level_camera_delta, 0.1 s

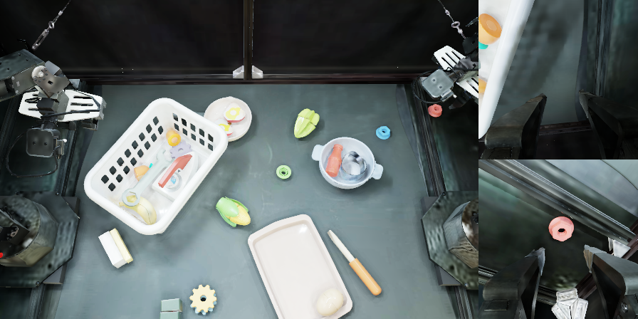R 486 799 556, 0 100 1, -51 -1 86, 42. L -336 714 431, 0 100 6, -100 -1 7, 35. Camera 851, -1 90 44, 100 1 0

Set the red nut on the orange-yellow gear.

R500509495498500500499 L500500500500500500501
